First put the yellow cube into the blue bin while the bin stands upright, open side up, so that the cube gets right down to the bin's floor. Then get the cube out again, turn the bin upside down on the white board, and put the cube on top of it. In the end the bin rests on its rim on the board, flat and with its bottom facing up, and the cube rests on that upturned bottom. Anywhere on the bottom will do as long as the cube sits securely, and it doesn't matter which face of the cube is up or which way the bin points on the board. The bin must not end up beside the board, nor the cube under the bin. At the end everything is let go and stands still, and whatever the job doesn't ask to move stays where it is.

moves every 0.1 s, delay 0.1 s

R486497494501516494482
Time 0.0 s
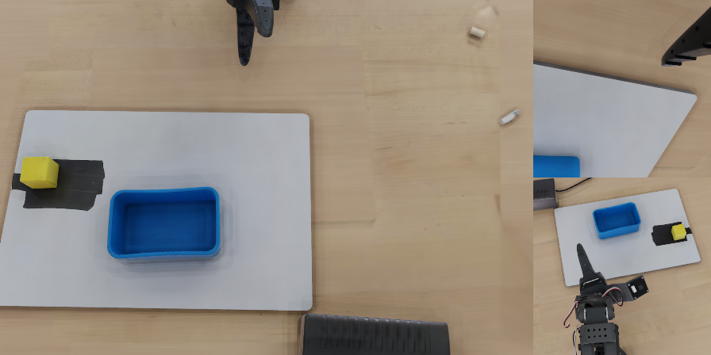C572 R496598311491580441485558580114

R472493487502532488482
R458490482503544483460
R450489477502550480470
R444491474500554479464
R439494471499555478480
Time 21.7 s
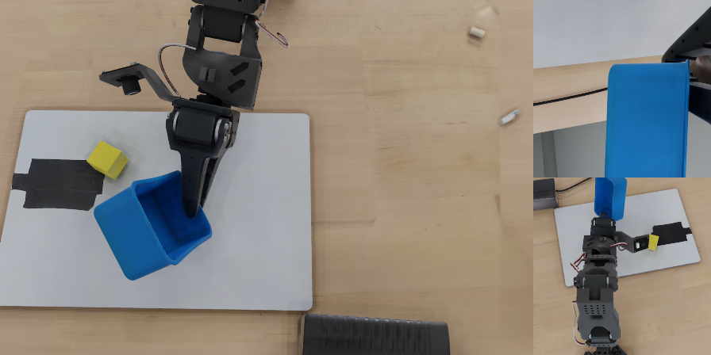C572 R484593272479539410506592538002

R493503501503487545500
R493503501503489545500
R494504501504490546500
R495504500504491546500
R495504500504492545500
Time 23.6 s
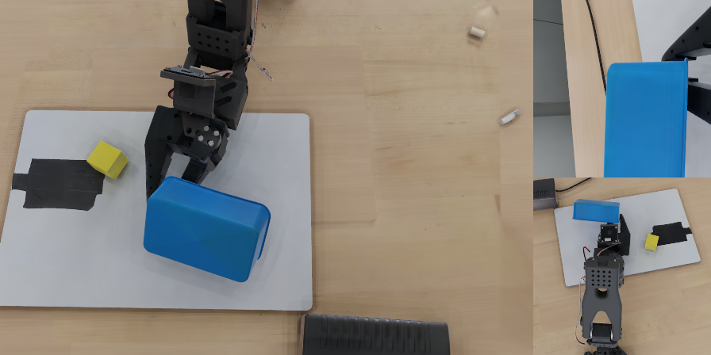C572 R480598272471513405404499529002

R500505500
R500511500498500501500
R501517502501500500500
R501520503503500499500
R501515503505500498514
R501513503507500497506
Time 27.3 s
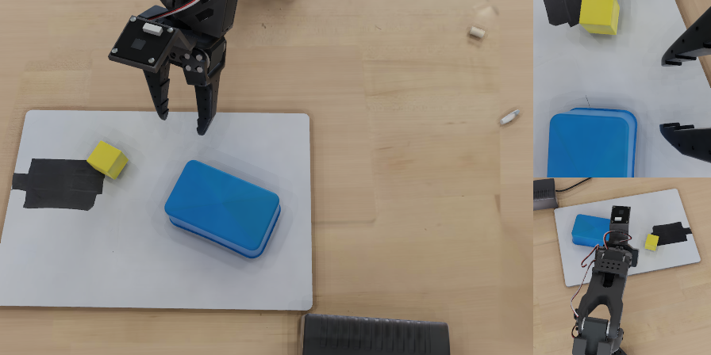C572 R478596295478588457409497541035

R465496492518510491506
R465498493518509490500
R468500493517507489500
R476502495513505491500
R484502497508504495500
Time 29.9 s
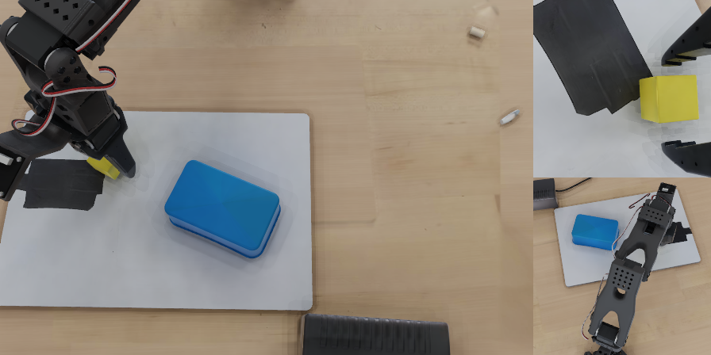C572 R461607291492599491414498552040

hold
hold
hold
hold
R499500500500500500470
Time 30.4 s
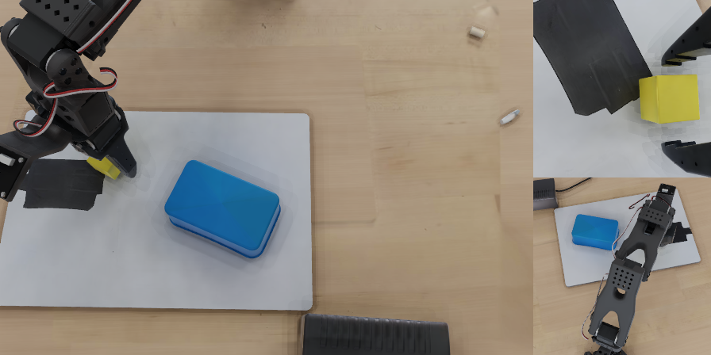C572 R461607291492599491414498552040

R500500499500500500470
R500500499500500500480
R500500500500500500488
R500501501500500500488
R500500500500500500488
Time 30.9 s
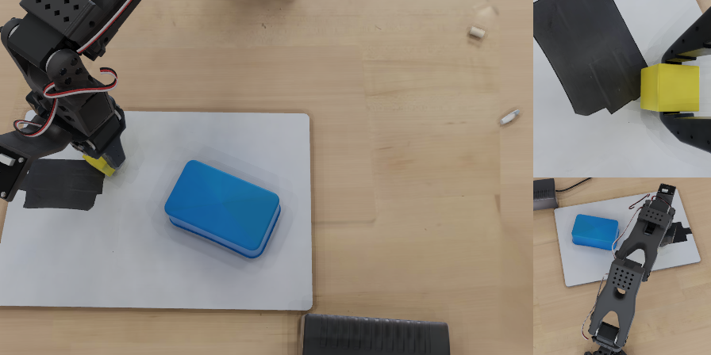C572 R461607291492599491414498552023

R500487499
R501476499
R508468496498497501490
R515464492496493503490
R530472487496486503490
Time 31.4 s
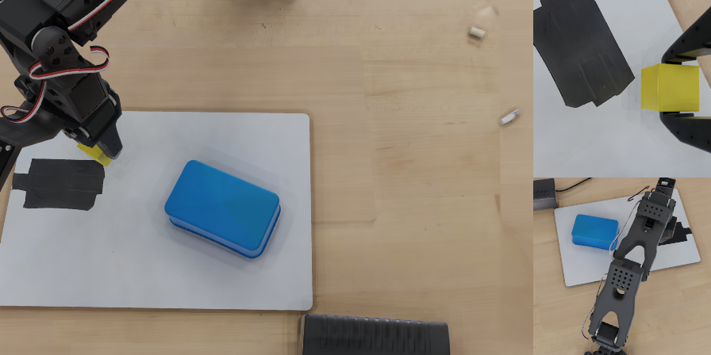C572 R464599291493599492413498550023

R541481484497482502490
R549491483499479501490
R551497483499478500490
R544500486499481500490
R536500488498484501490
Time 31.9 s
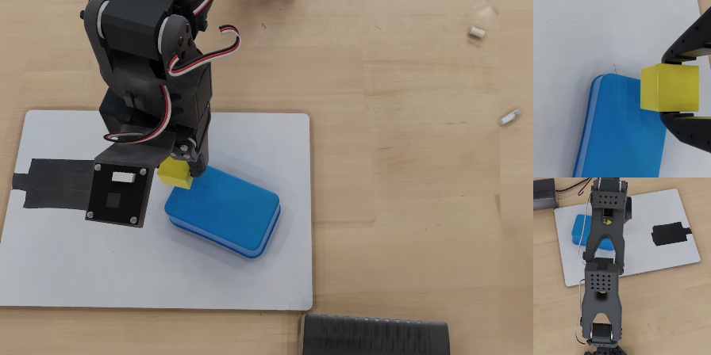C572 R485593282494599485402497518023

R519501494499492500490
R506500498
hold
hold
hold
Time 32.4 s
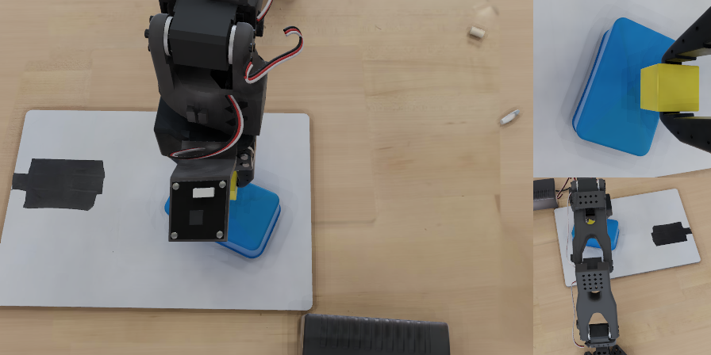C572 R493592280496598483400497507023

hold
R499505498
R499509495
R498510495
R498508495
R499504498
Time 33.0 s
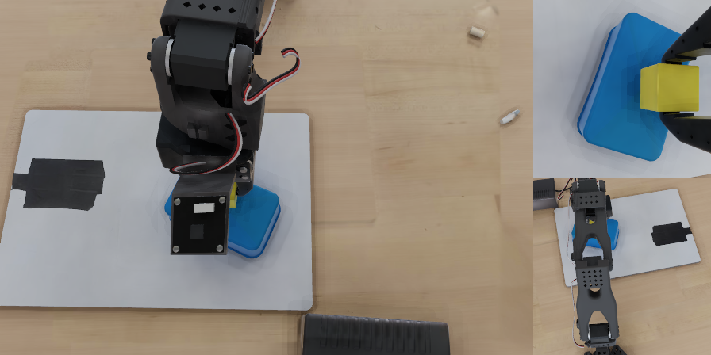C572 R492595279496599484400497507023

R499504498500500500490
R499505498
R499507498
R499507498
R499504500
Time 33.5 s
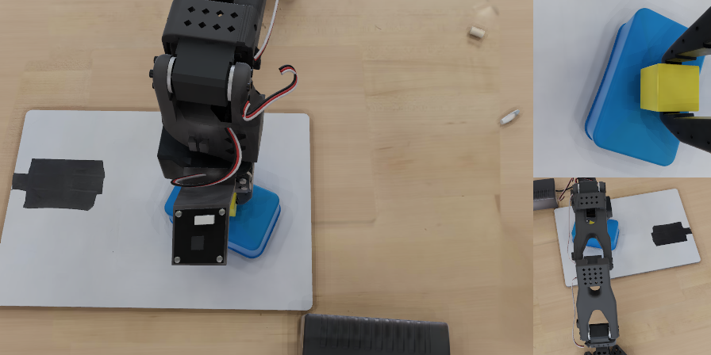C572 R492598277496599483400497507023

R499502501
hold
hold
R499501501501501500514
R498501501
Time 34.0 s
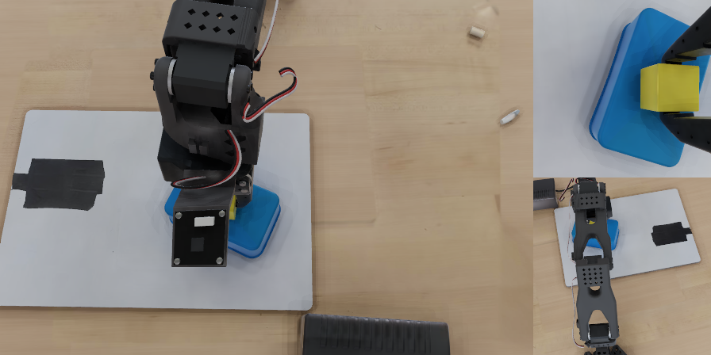C572 R492598277496598483400497507024

R497496502501502500514
R496490502501502500505
R498477506497501501505
R500468510494501501500
R501466512492501501500
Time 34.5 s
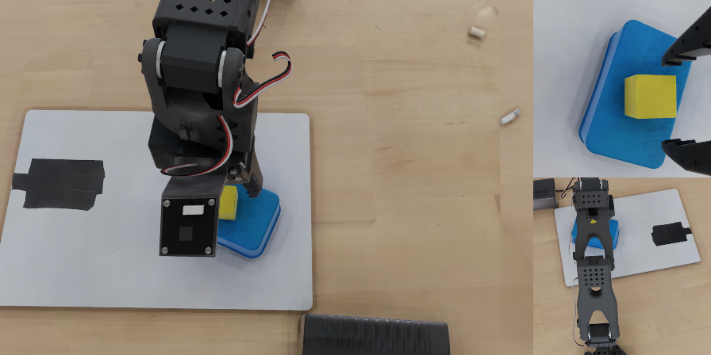C572 R491593279495598482400497509040

R501470514492501501500
R501483509496500501500
R500493502
hold
R500498500
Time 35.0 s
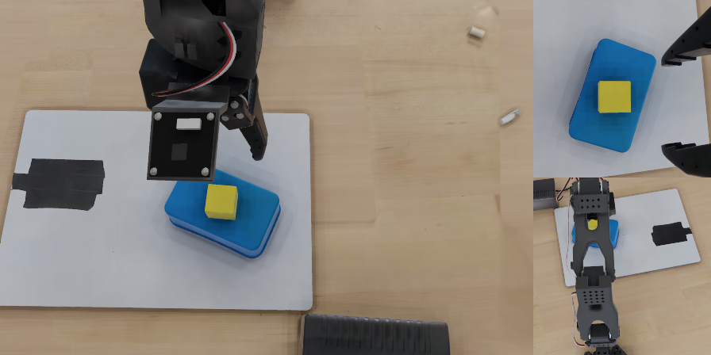C572 R492584283494597475401496509041

hold
hold
hold
hold
hold
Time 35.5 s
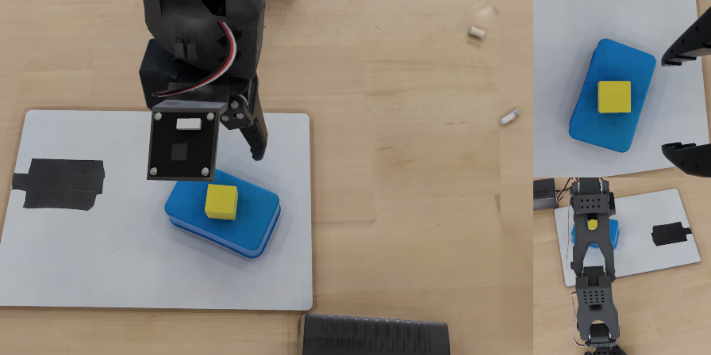C572 R492584283494597475401496509041

hold
hold
hold
hold
hold
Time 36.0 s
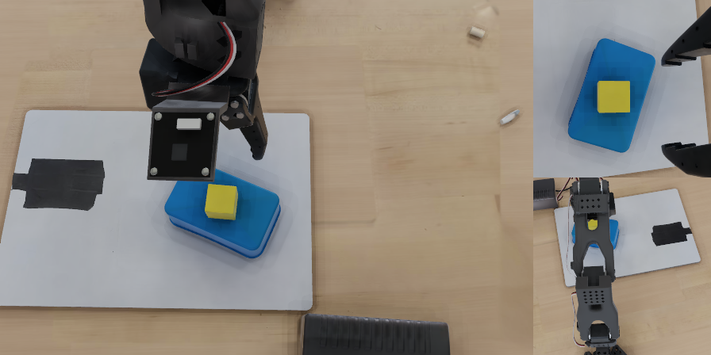C572 R492584283494597475401496509041

done
